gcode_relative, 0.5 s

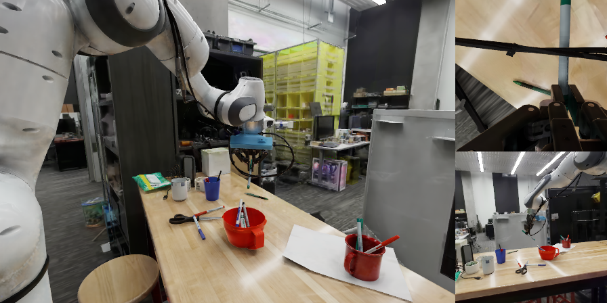R 700 -28 197, 29 14 -95, -36 93 3, 12. Camera -44 -406 432, 82 54 -20, 54 -84 -1

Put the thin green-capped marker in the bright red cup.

G91 G1 X-54.6 Y-23.0 Z8.1 A4.5 B-9.1 C7.0 S0.1
